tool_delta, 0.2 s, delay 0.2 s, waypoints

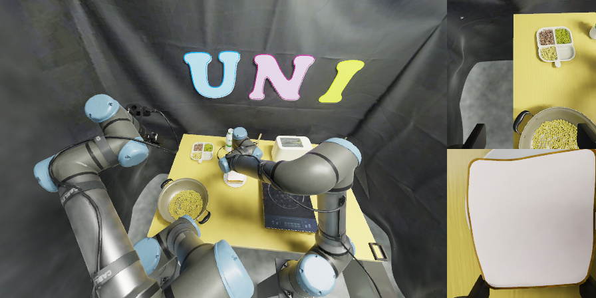R 102 912 688, 1 100 6, -100 0 7, 87. L -297 542 521, 5 88 47, 99 0 -10, 88. Camera 962, 2 74 68, 100 -2 0

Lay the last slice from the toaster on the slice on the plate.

R501500514500504500490
